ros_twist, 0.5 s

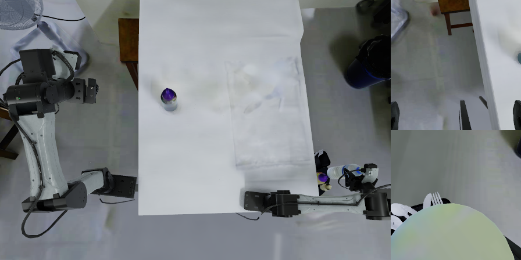R 183 -717 -141, 76 18 -63, 20 -98 -4, 62. L 271 357 318, 47 0 -88, 0 -100 0, 98. Camera 2 0 1081, 23 0 -97, 11 -99 2

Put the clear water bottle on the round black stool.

right_twist: {linear: {x: 0.001, y: -0.001, z: -0.135}, angular: {x: 0.00, y: 0.00, z: 0.00}}
right_gripper: {position: 0.022}
left_twist: {linear: {x: 0.000, y: 0.000, z: 0.000}, angular: {x: 0.00, y: 0.00, z: 0.00}}
left_gripper: {position: 0.098}
